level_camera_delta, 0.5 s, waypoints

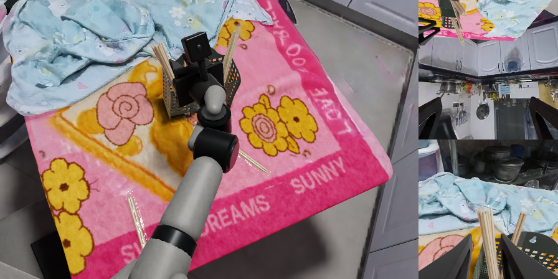R 21 566 474, -48 29 83, 85 -7 52, 29. L -250 337 492, 65 62 44, -55 -1 84, 89. Camera 788, 13 88 46, 99 -15 0

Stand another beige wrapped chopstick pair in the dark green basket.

R457581358435510474501 L500500500500500500499
